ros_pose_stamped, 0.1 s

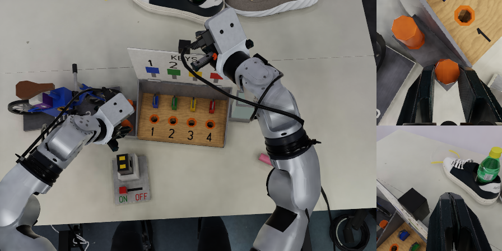R 462 -79 268, 76 52 -39, 56 -83 -1, 0. L 351 96 59, 31 -41 -86, -80 -61 1, 21. Camera 133 -46 835, 27 -1 -96, -3 -100 0
right_pose: {position: {x: 0.4615, y: -0.0786, z: 0.2684}, orientation: {x: -0.798, y: -0.241, z: -0.527, w: 0.166}}
right_gripper: {position: 0.0000}
left_pose: {position: {x: 0.3508, y: 0.0961, z: 0.0585}, orientation: {x: 0.863, y: -0.427, z: 0.239, w: 0.122}}
left_gripper: {position: 0.0210}

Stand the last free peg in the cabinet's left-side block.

right_pose: {position: {x: 0.4615, y: -0.0766, z: 0.2696}, orientation: {x: -0.797, y: -0.244, z: -0.527, w: 0.167}}
left_pose: {position: {x: 0.3497, y: 0.0960, z: 0.0554}, orientation: {x: 0.864, y: -0.429, z: 0.235, w: 0.117}}
left_gripper: {position: 0.0000}
